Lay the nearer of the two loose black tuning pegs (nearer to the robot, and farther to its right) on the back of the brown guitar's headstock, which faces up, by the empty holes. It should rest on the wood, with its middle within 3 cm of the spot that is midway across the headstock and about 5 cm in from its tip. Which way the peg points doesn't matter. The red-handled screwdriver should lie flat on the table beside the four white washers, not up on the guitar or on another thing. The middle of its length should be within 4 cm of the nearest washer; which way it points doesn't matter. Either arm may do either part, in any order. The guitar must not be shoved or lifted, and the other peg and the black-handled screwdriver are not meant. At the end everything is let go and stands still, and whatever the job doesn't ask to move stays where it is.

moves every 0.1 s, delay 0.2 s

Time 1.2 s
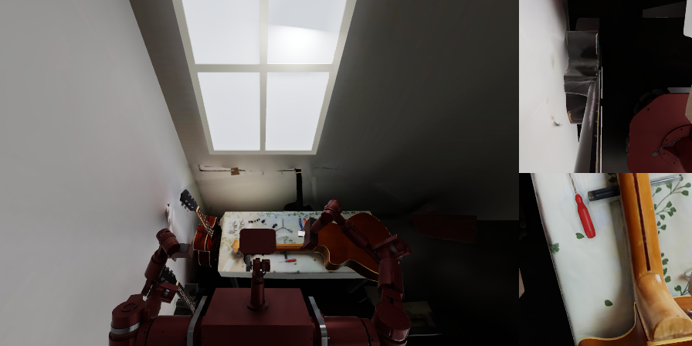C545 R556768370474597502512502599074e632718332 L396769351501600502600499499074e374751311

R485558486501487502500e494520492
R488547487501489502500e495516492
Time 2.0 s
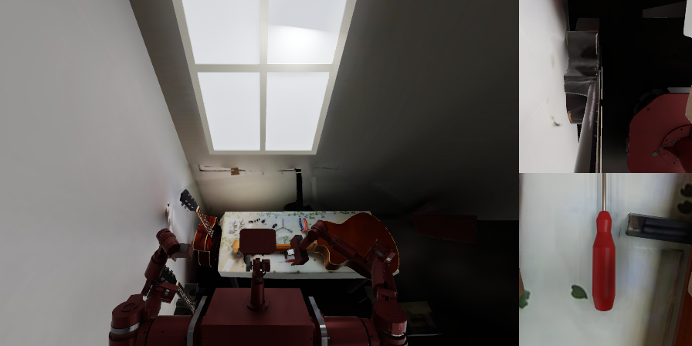C545 R547798363471596497487499599074e629728328 L396769351501600502600499499074e374751311

hold
R501507500500500501464
R501513500500500501464
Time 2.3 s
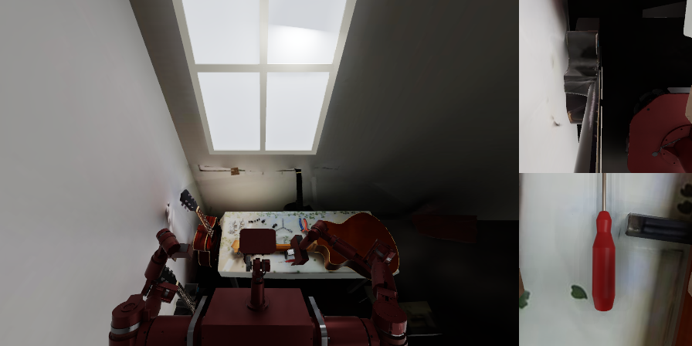C545 R547798363471596497487499599074e629728328 L396769351501600502600499499074e374751311

R501514498500501500489
R501510499
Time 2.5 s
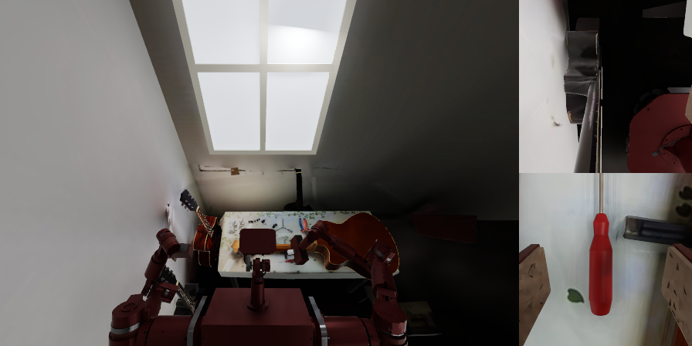C545 R547801364470595497486499599041e629729327 L396769351501600502600499499074e374751311

R501510499
R501513499
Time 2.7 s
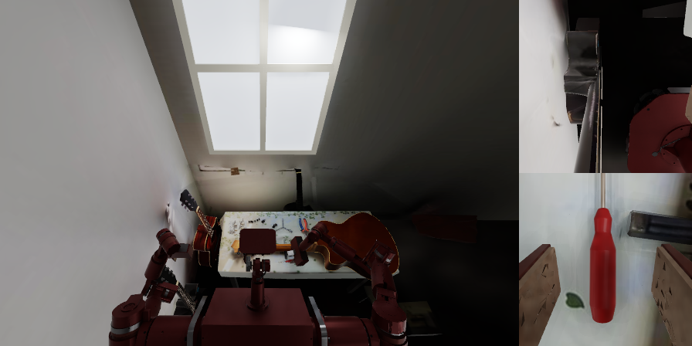C545 R548803363470595497487499599040e629730326 L396769351501600502600499499074e374751311

R501514499
R500509500
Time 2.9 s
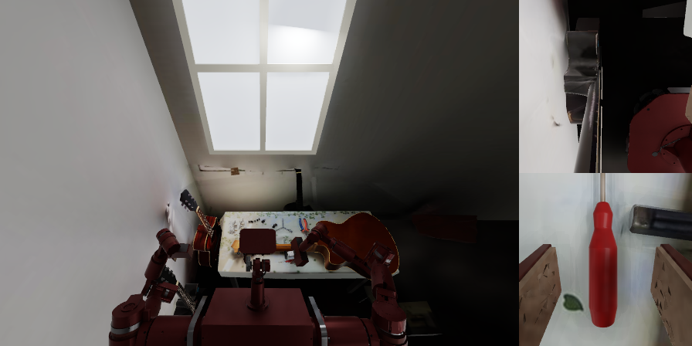C545 R548806364470595498487499599039e629731326 L396769351501600502600499499074e374751311

R500507500
R500508499
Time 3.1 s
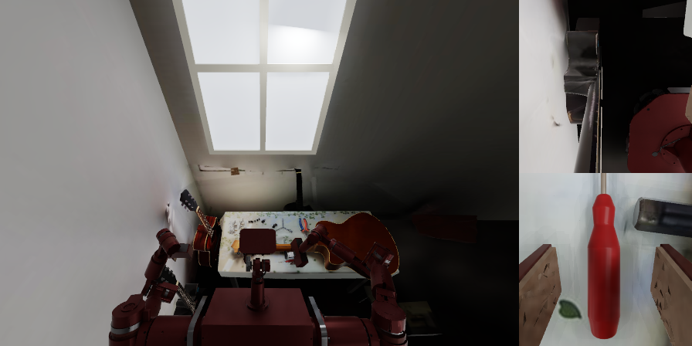C545 R548808363470595497487499599039e628732325 L396769351501600502600499499074e374751311

R500505499499500501461
R500502500499500501461
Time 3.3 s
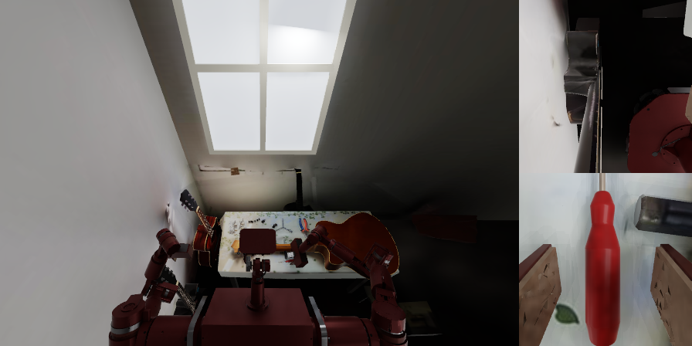C545 R548810363470595497487499599028e628733325 L396769351501600502600499499074e374751311

R500500500500501500485
R500500500500501500485
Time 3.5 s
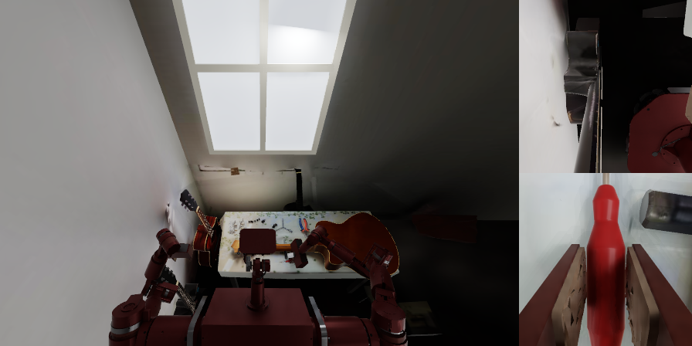C545 R548810363470595497487499599016e628733325 L396769351501600502600499499074e374751311

R500501500500500500485
R500491499
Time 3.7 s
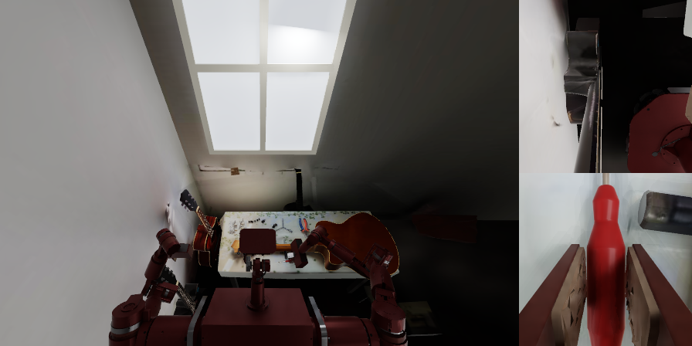C545 R548810363470595497488499599016e628733325 L396769351501600502600499499074e374751311

R500480500
R493469501
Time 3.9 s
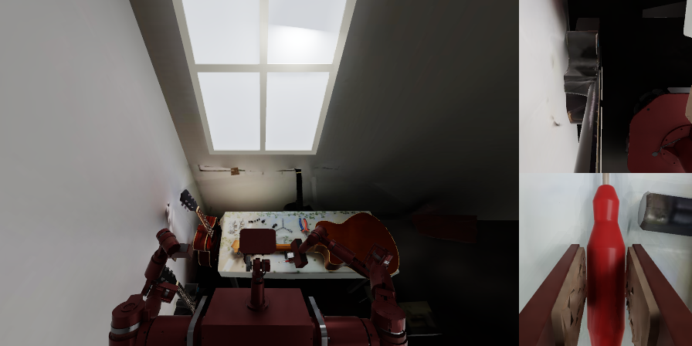C545 R548809362470595496487500599016e628732325 L396769351501600502600499499074e374751311

R487462501
R492478500
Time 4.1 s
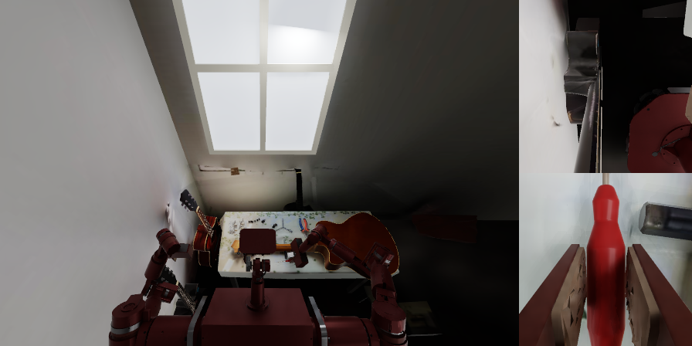C545 R547803363470595497488500599016e628730327 L396769351501600502600499499074e374751311

R498495500
hold
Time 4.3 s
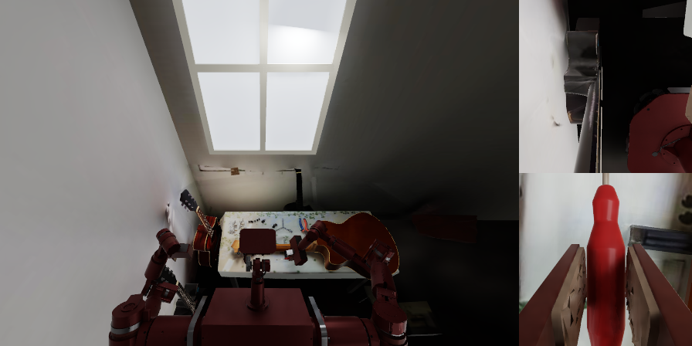C545 R544796363469595497487499599016e628728328 L396769351501600502600499499074e374751311

hold
hold
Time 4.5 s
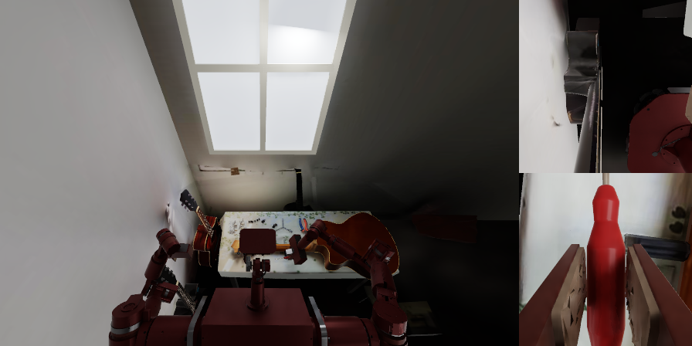C545 R544796363469595497487499599016e627728329 L396769351501600502600499499074e374751311

R492502502500502500490e492502503
R470505504500506499490e473507508
R445506505500509499490e452511512
R429505502500511500490e439511511
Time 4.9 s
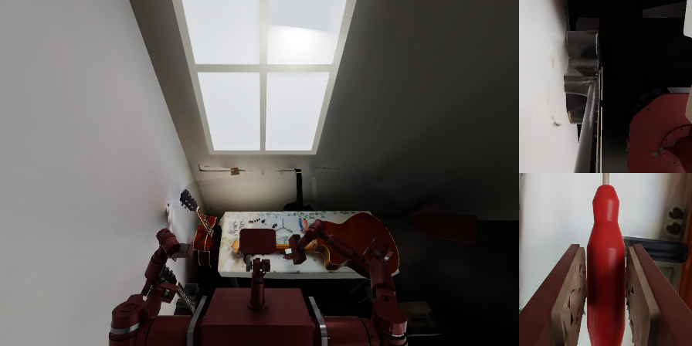C545 R539797365470595499493499600016e622729330 L396769351501600502600499499074e374751311

R426503497500511501490e436508507
R435500494500509501490e444505503
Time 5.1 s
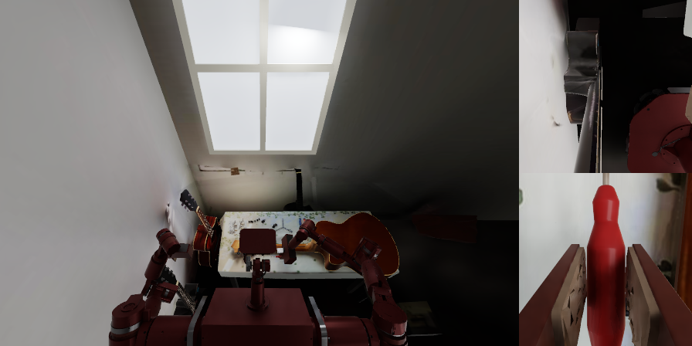C545 R524798365471596501502500600016e610731333 L396769351501600502600499499074e374751311

R458498495500506500490e463502501
R484499497e486500500
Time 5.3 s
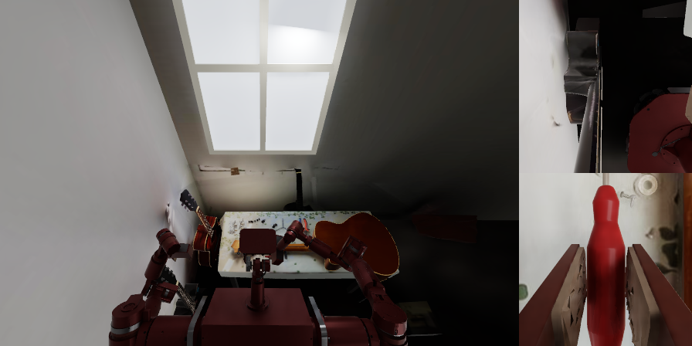C545 R510799364470595503510500600016e598732334 L396769351501600502600499499074e374751311

R497500499
hold
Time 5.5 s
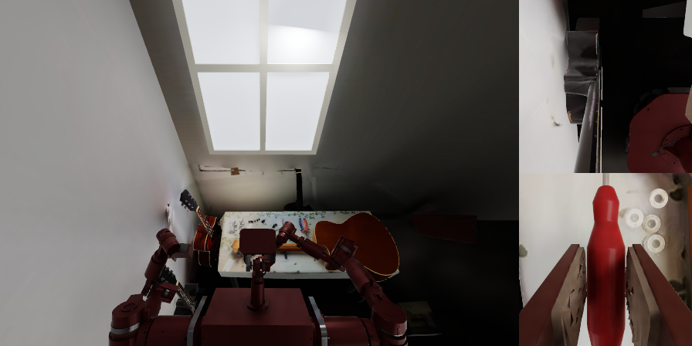C545 R505798363470595504511500599016e593733334 L396769351501600502600499499074e374751311

hold
hold
